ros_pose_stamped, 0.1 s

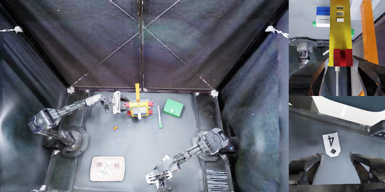R -228 -114 55, -26 3 -97, -23 97 9, 59. L 217 76 198, 7 -77 -64, 100 9 0, 42. Camera -241 -32 1236, 45 1 -89, 2 -100 0
right_pose: {position: {x: -0.2282, y: -0.1141, z: 0.0554}, orientation: {x: 0.119, y: -0.984, z: -0.029, w: 0.128}}
right_gripper: {position: 0.0586}
left_pose: {position: {x: 0.2168, y: 0.0760, z: 0.1981}, orientation: {x: 0.613, y: 0.666, z: -0.286, w: 0.314}}
left_gripper: {position: 0.0416}

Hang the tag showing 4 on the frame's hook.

right_pose: {position: {x: -0.2532, y: -0.1336, z: 0.0550}, orientation: {x: 0.203, y: -0.975, z: 0.021, w: 0.083}}
right_gripper: {position: 0.0598}
left_pose: {position: {x: 0.2171, y: 0.0761, z: 0.1981}, orientation: {x: 0.613, y: 0.667, z: -0.286, w: 0.314}}
left_gripper: {position: 0.0005}
